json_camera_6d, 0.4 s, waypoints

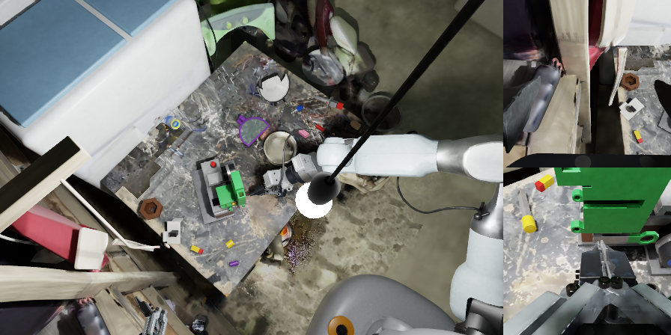R 0 87 1001, -77 40 50, -27 -91 31, 1. L -256 287 599, -63 -32 71, 65 -71 26, 92. Camera 1099, 0 -33 -94
{"right": {"position": [0.000, 0.087, 1.001], "rotation": [-0.582, -0.100, -0.807, -0.274, -0.910, 0.311], "gripper": 0.001}, "left": {"position": [-0.256, 0.287, 0.599], "rotation": [-0.421, -0.624, -0.658, 0.650, -0.714, 0.261], "gripper": 0.092}}

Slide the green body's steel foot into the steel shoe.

{"right": {"position": [-0.010, 0.090, 1.027], "rotation": [-0.531, -0.150, -0.834, -0.245, -0.915, 0.321], "gripper": 0.000}, "left": {"position": [-0.256, 0.287, 0.599], "rotation": [-0.421, -0.624, -0.658, 0.650, -0.714, 0.261], "gripper": 0.092}}
